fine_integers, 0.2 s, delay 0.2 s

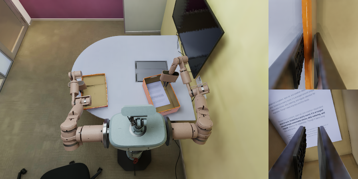R 513 -307 190, -12 10 -99, -12 -99 -8, 12. L 546 550 31, 1 0 -100, 13 -99 0, 9. Camera -176 35 1413, 47 -3 -88, -3 -100 1
51250,-30722,18977,-30414,1712,1944,1219,54583,55027,3051,31350,1991,117,897

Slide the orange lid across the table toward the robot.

51024,-29442,19131,-30172,2504,2239,410,53128,53322,2911,31330,1830,1,0
